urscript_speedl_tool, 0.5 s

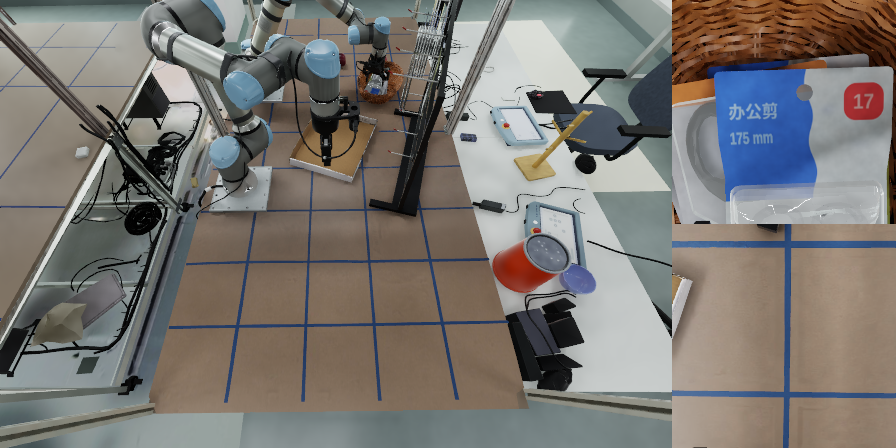R -35 640 608, 0 100 0, 2 0 -100, 88. L 208 938 1427, 0 100 9, -92 -4 39, 87. Camera 997, -1 87 48, 100 1 0

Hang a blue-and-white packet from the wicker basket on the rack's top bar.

speedl(in_tool([0.000, 0.000, 0.000, 0.00, 0.00, 0.00]), a=5) # right
rq_move(0) # right
speedl(in_tool([0.000, 0.001, 0.010, 0.00, 0.03, -0.01]), a=5) # left
rq_move(1) # left
